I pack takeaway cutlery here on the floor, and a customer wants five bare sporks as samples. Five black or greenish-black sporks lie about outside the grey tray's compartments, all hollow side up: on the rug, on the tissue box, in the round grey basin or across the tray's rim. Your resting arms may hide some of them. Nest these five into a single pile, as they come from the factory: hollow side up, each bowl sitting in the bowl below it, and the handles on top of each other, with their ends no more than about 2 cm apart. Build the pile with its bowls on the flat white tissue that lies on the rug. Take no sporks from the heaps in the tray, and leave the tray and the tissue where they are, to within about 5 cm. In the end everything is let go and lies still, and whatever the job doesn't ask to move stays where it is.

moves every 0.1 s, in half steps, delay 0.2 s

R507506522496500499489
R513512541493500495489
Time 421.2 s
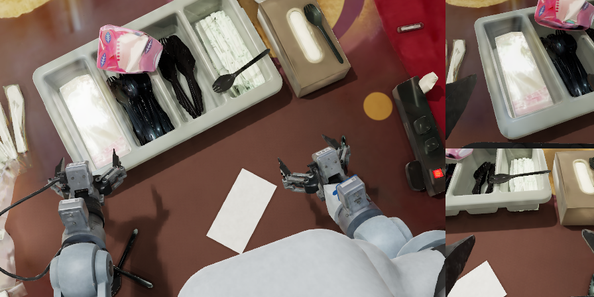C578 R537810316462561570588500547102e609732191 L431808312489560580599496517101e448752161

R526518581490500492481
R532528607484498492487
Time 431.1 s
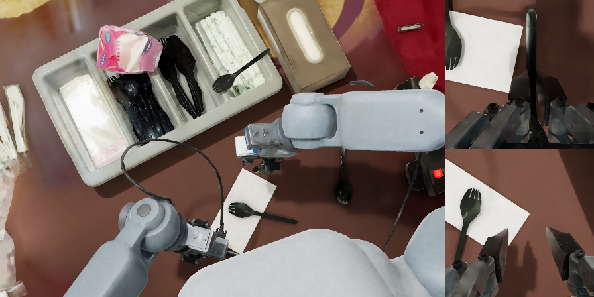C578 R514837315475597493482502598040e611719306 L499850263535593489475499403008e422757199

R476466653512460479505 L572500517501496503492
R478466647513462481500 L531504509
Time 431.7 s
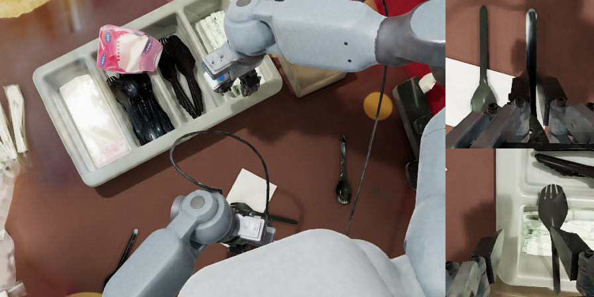C578 R507828354497600497442501581049e581705326 L518850268534594492479499402008e433763207

R501496515 Le490496511
hold
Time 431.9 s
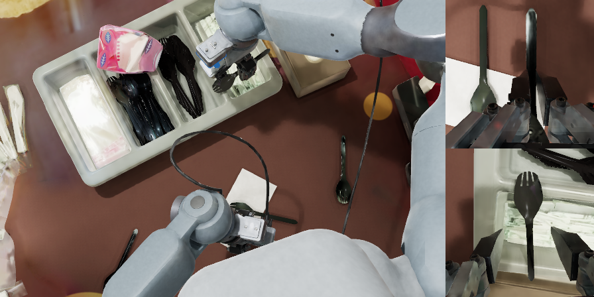C578 R506827361500600499437500578049e576704328 L518850268534594492480499402008e433762207

hold
hold
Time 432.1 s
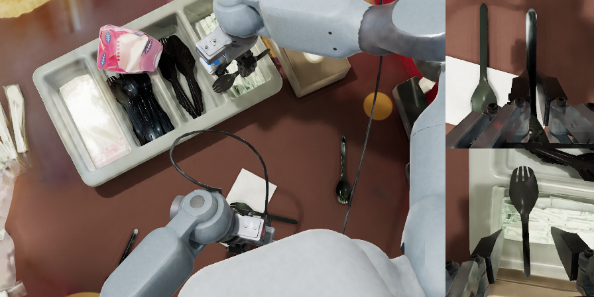C578 R506826362500600500437501578049e575703328 L517850268534594492479499402008e432762208

hold
R507518505500500500490 L514506515
R514540509500502500490 L526512535
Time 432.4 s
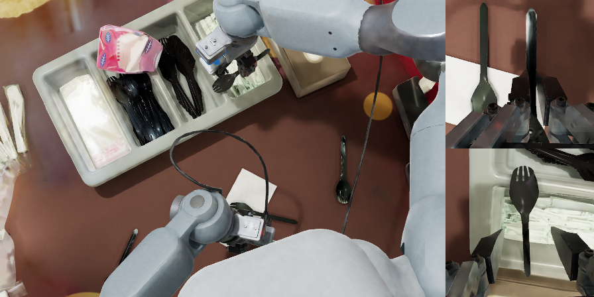C578 R506826362501600500437501578049e575703328 L517850268534594492479499402008e432762208

R517554506501502498482 L542524555
R513554505501500498487 L547534565499502502492
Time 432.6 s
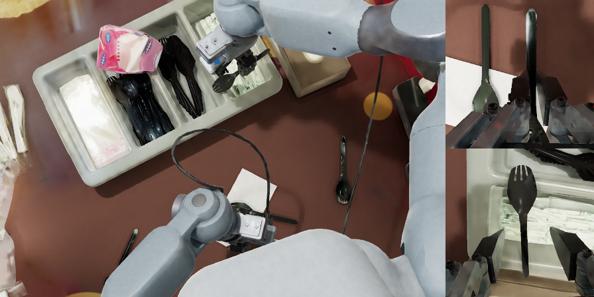C578 R507828363500600500437500578044e575704328 L519851270534594492480499402008e433763210

R504540501500500500489 L534540548e537504564
R504530501500502500494 L517542531e519500547
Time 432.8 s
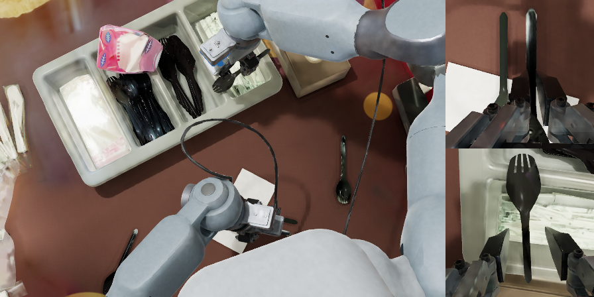C578 R508833364501600500438500578034e574707327 L524853275534594492479499402008e438764215

R502514501500500500495 L499540510
R499506497 L501528503
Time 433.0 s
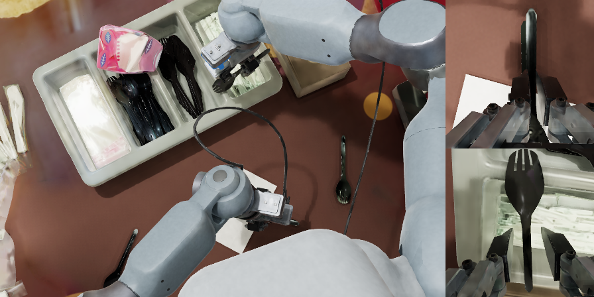C578 R509837364501600500438500578028e573709327 L527856280534594492479500402008e442765221

R500502500500500500474 L501514498
R500502500500500500475 L501504498
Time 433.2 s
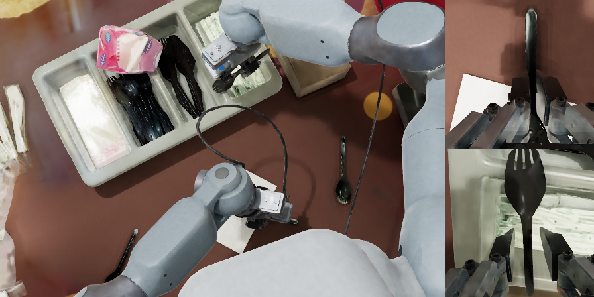C578 R509838364501600500438500578026e572710326 L527860281533594492479499402008e443765223

R501500498500500500484 Le492496510
R499500497500500500492 Le492496510
